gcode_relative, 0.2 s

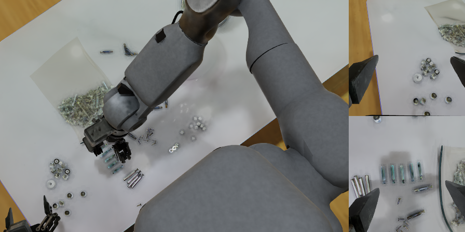R 314 88 95, -1 32 -95, 100 0 -1, 87. L 301 329 195, 79 -24 -57, -28 -96 1, 88. Camera 100 16 1420, 13 -10 -99, -59 -80 0

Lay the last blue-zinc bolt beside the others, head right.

T1 G91 G1 X0.0 Y-0.1 Z0.4 A0.0 B0.0 C0.0 S88.1
